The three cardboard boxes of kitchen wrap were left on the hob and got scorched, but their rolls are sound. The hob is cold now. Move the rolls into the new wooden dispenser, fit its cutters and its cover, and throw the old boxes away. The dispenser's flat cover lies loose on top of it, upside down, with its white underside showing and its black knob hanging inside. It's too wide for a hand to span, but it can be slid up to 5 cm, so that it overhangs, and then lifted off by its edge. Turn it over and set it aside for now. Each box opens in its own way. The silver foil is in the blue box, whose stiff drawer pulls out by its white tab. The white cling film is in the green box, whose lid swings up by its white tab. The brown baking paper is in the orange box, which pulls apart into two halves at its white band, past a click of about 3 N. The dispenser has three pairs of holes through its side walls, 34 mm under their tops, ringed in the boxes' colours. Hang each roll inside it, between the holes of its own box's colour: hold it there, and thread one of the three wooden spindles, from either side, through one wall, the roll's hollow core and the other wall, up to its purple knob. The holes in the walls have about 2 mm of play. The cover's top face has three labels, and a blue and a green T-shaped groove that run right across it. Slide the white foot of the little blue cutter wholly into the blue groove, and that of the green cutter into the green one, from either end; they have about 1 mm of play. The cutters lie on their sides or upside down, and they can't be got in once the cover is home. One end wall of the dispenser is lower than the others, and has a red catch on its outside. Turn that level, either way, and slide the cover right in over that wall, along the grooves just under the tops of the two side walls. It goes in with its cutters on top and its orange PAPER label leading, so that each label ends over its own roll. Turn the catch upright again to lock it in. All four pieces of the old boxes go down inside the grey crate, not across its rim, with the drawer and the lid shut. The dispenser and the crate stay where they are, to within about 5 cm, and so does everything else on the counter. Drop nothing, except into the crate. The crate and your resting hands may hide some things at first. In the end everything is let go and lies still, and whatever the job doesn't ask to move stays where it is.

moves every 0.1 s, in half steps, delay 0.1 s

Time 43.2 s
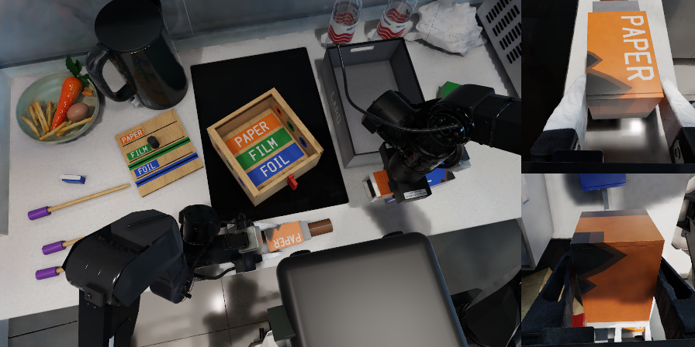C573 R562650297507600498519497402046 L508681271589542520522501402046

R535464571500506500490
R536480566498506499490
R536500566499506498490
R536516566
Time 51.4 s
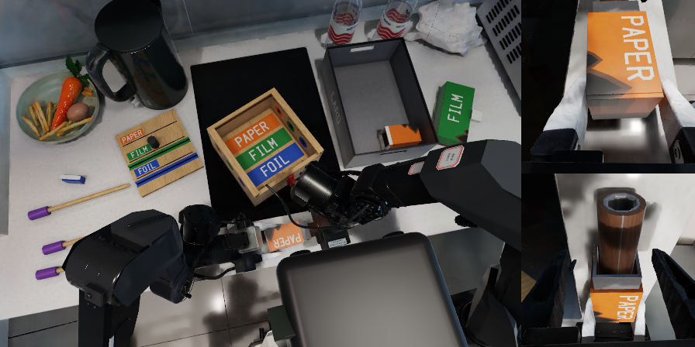C573 R526679275483598496525500403057 L508681271589542520522501402046

R501518498
R498516499
R498516499
R500518500
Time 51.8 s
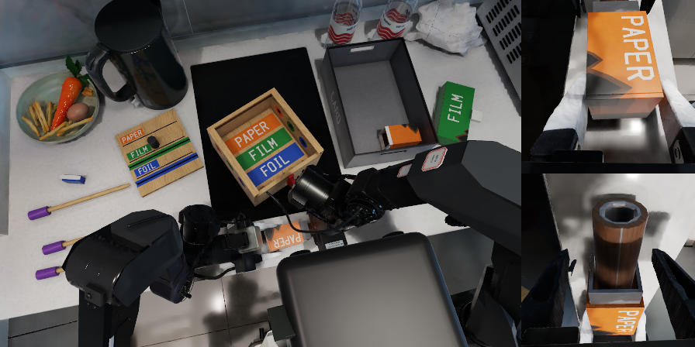C573 R525682275483598496525500403057 L508681271589542520522501402046

R500514500
R500508500501500498460
R502502501500502500460
R501500502500502500460
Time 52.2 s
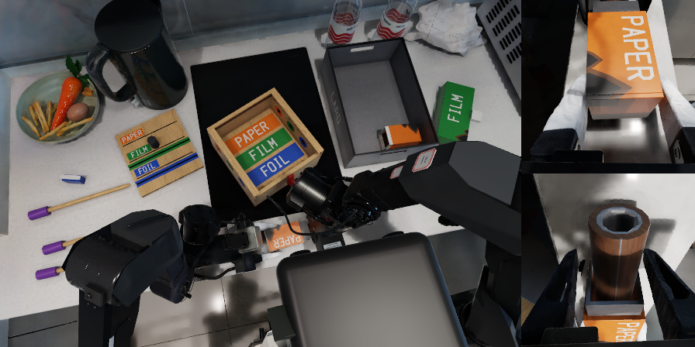C573 R525683275483599496525500403030 L508681271589542520522501402046

R502500501500500500472
R501500502500500500472
R501500502500500500472
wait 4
R517498505
R535498509
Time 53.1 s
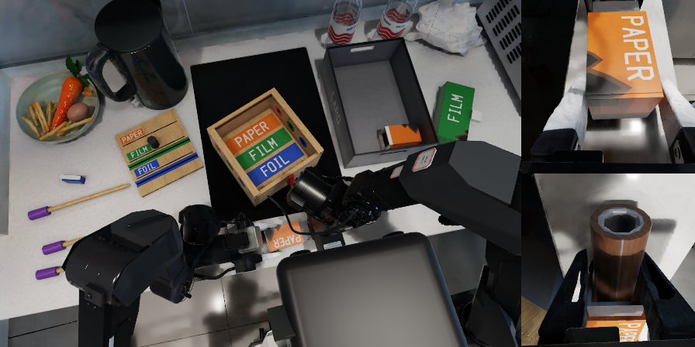C573 R526683275483598496525500403030 L508681271589542520522501402046

R558498514
R570500517
R574500518
R570500517
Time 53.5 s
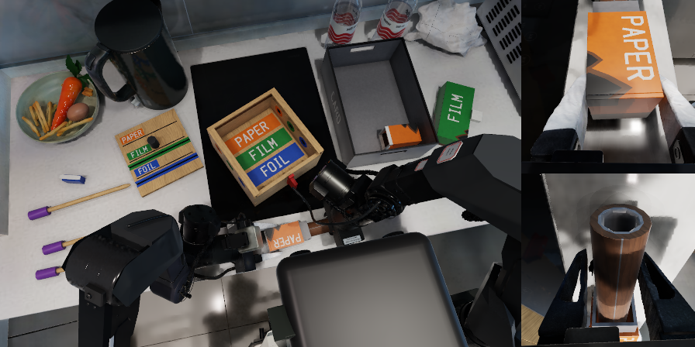C573 R539684279484599496525500403030 L508681271589542520522501402046

R558498514
R549496511
R537478510
R528460510
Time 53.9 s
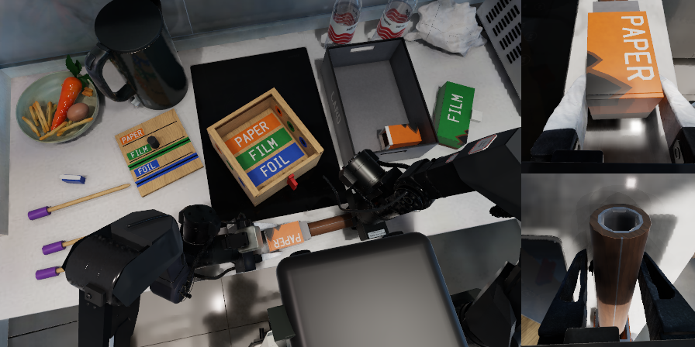C573 R549683281485599496525499403030 L508681271589542520522501402046

R501444521505498503490
R476436535509496506490
R468446535511494507490
R464448534511492507490 L500500500500500500523
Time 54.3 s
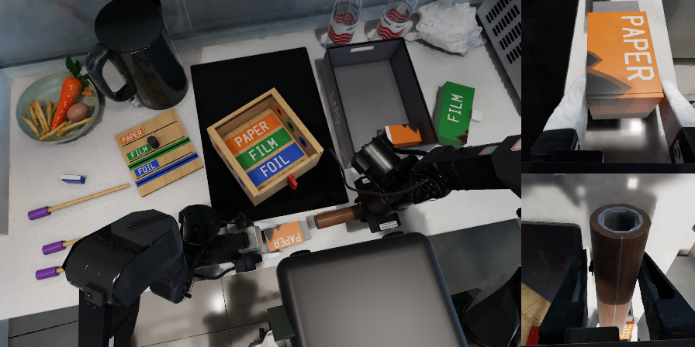C573 R549673286483599499526503403030 L508681271589542520522501402046

R460448535509492506490 L500500500500500500523
R451442543511492507490 L500500500500500500519
R466462528509494505490
R466462526509494506490
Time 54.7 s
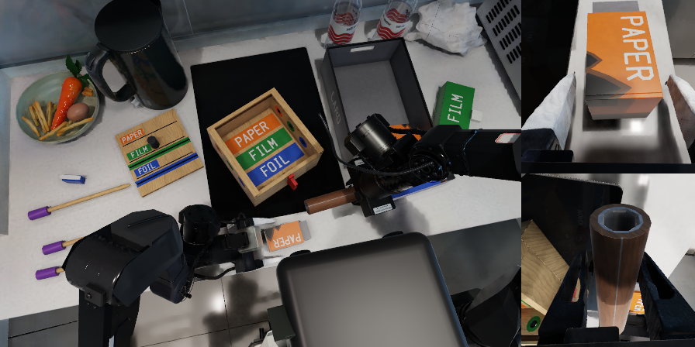C573 R542663293480598504529510405030 L508681271589542520522501402067

R463458529507492504490
R451446543511490507490
R463462529509492506490
R463470529509494505490 L484492498
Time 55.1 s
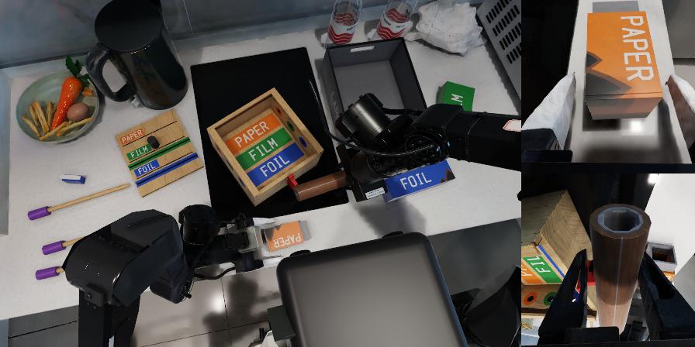C573 R536655299477597508534516407030 L508681271589542520522501402067

R457468536509492505490 L469484494
R444462547512490507490 L458478493
R460472533509492506490 L474482497
R458482532509492506490 L464478495
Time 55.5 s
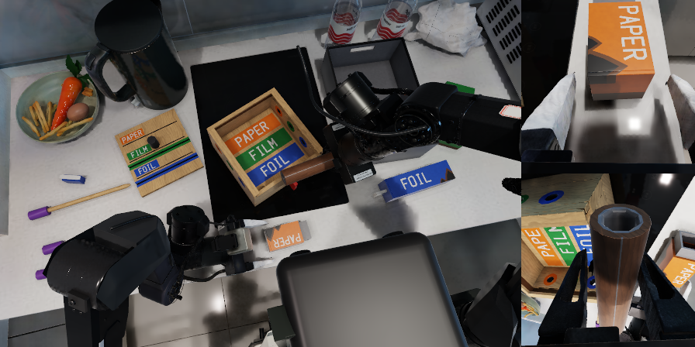C573 R528650306474596513538523410030 L502679270588542520522500402067

R450486540511490505490 L447472488
R439484550512490507490 L432466490
R456490532509492505490 L455474496
R458498534509492505490 L463480498
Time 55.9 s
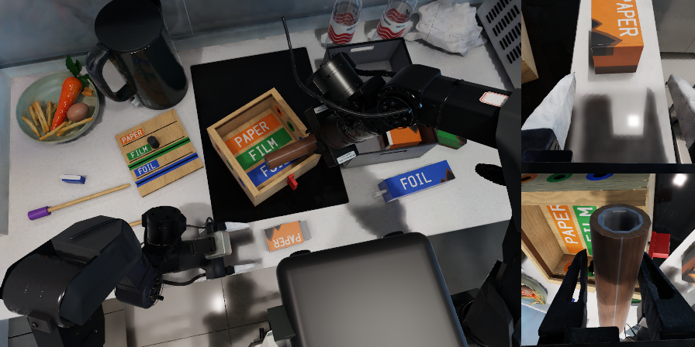C573 R520648314470594518542530414030 L492674268588543520522500402067

R449504542511490507490 L462482494499500502500
R439508552512490507490 L452482495
R458508534509494505490 L469482500
R458512532509492506490 L472490503501498504476
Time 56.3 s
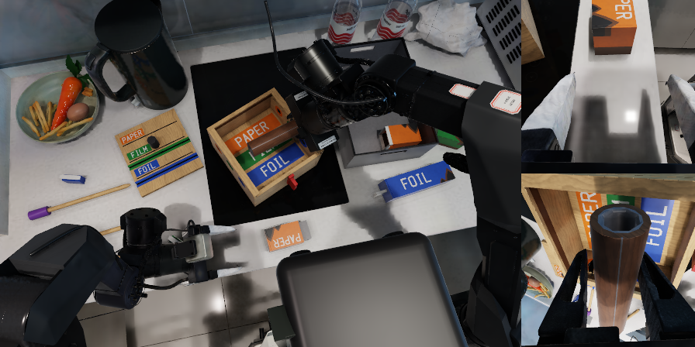C573 R511650322467592522546536419030 L485672266588544519522499402067

R452516541511490507490 L470494502500500506476
R441520550512490509490 L463490507500498506487
R458520532507494506490 L475490508
R460518533509494505490 L467494508500498508500
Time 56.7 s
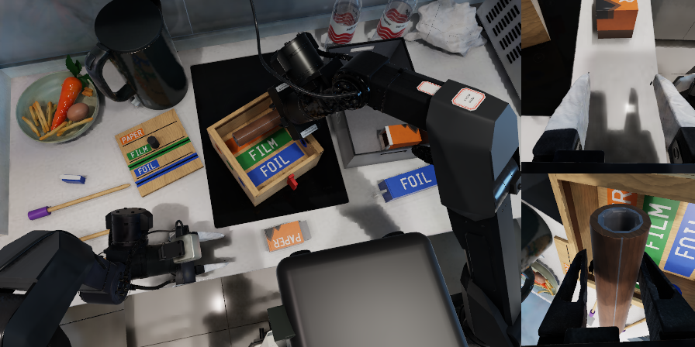C573 R503654329462589526549543424030 L479672265586548519522498403044

R454516541512492507490 L453498504499500512500
R465510530509494506490 L438496508498498516500
R485508508 L433498509497496518500
R494500498 L427498510497494520500
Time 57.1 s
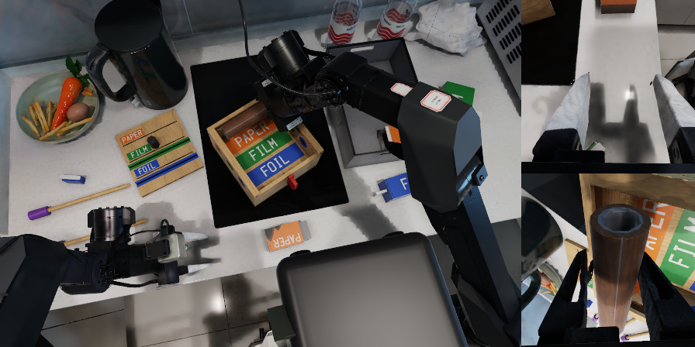C573 R498657334460587529551547428030 L469672264581557516521498402044

R494490500 L423498508497496520500
R494490498 L450496509499496512500
R494492498 L450498509499496512500
R496494499 L437502504497498518500
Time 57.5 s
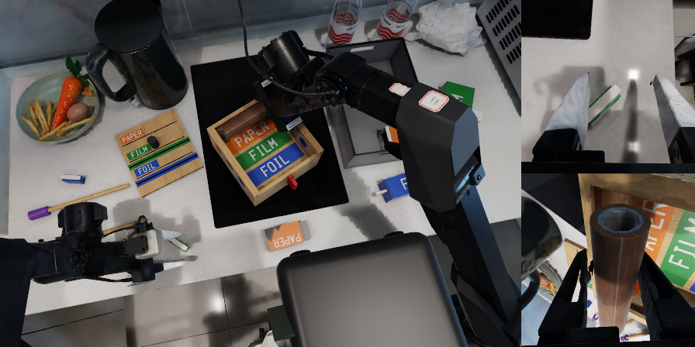C573 R498656335459586529550548428030 L458672264574565516523498403044

R498496499 L430502508497496518500
L430500506495496517500
L426502505495498519500
L422502506494496521500
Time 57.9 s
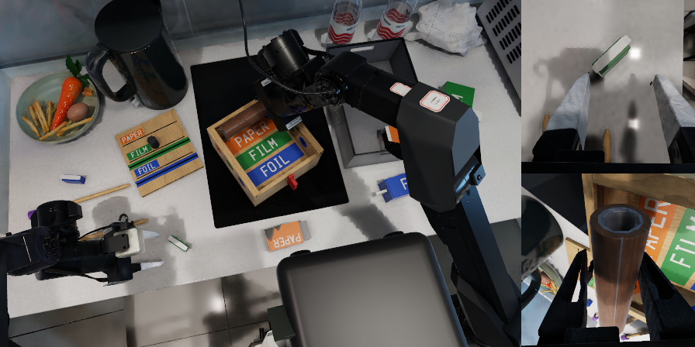C573 R498656335459586529550548428030 L444672265565575515524499403044

L420504506494496521500
L420502504496498522500
L420504504495496519500
L422504504495496519500
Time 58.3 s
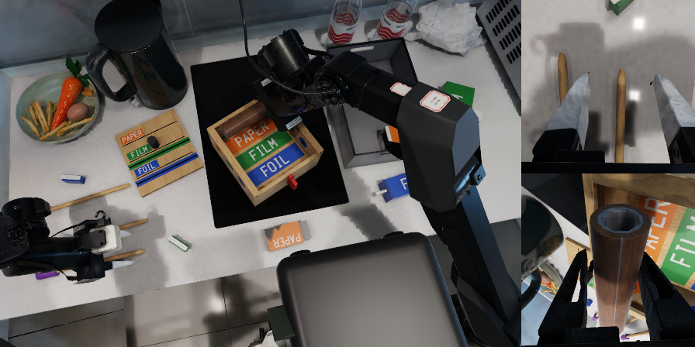C573 R498656335459586529550548428030 L428673265553584513526499403044

L420504504494496521500
L420502504494498521500
L420502504497498520500
L420504504497498520500
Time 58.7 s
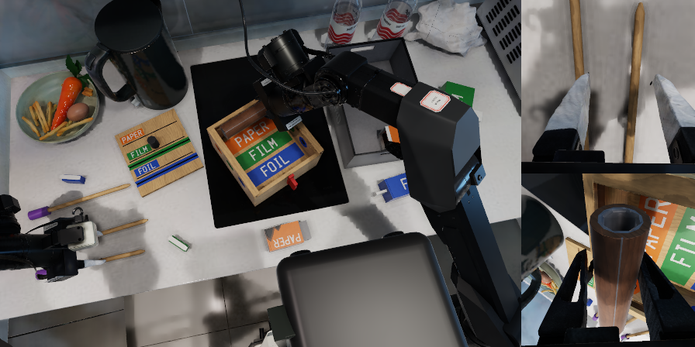C573 R498656335459586529550549428030 L413674265540591511528499404044

L421504502494496521500
L423504502494496521500
L431504502495498517500
L442504501496500514500
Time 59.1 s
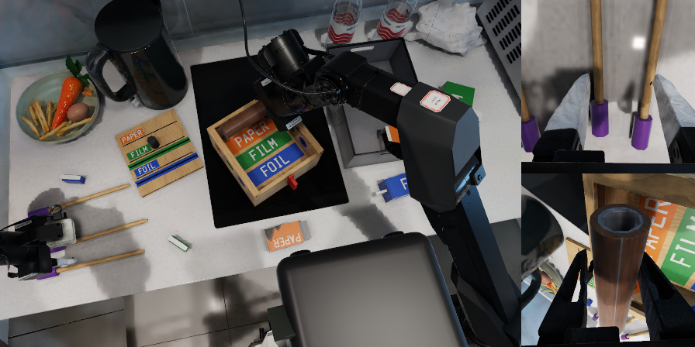C573 R498656335459586529550549428030 L398674265526596508530500404044

L452502502497500512500
L467502501498498508500
L473502501498498508500
L475502500498500508500
